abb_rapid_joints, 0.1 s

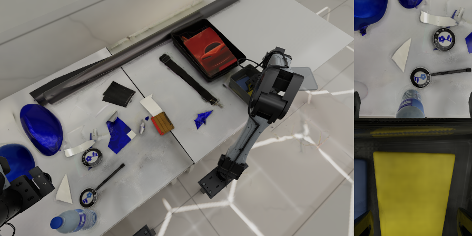R joints -63 120 90 -55 2 26, 179 -602 31, 0 -9 -100, -100 0 0, 79. L joints 13 77 98 -85 6 11, 271 275 300, 45 0 -89, 1 -100 0, 98. Camera 9 0 810, 35 -26 -90, -60 -80 0
T_ROB_R: MoveAbsJ [-63.3,120.0,89.8,-55.3,2.4,26.3], vmax, fine, tool0;
T_ROB_R: g_MoveTo 79.0;
T_ROB_L: MoveAbsJ [13.1,76.8,98.0,-84.7,5.7,11.0], vmax, fine, tool0;
T_ROB_L: g_MoveTo 98.2;

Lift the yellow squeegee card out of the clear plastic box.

T_ROB_R: MoveAbsJ [-63.2,120.5,89.4,-54.6,2.3,26.5], vmax, fine, tool0;
T_ROB_R: g_MoveTo 78.8;
